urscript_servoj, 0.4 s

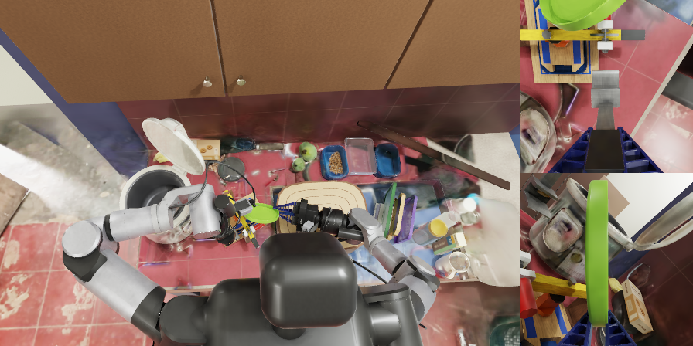R joints -24 -38 41 -72 28 -53 -79, 363 -16 185, 20 98 0, 69 -14 71, 13. L joints -75 74 -60 -135 88 81 72, 274 150 271, 7 -14 -99, -89 -46 0, 22. Camera 8 49 1307, 41 -2 -91, -5 -100 -1
servoj([-0.4182, -0.6692, 0.7172, -1.2574, 0.4833, -0.9308, -1.3733]) # right
rq_move(224) # right
servoj([-1.3084, 1.3001, -1.0400, -2.3542, 1.5341, 1.4208, 1.2480]) # left
rq_move(201) # left

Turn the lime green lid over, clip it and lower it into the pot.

servoj([-0.3795, -0.6229, 0.6437, -1.2369, 0.5426, -0.9578, -1.7626]) # right
rq_move(255) # right
servoj([-1.3365, 1.2365, -1.0514, -2.3087, 1.5253, 1.4446, 1.2267]) # left
rq_move(255) # left
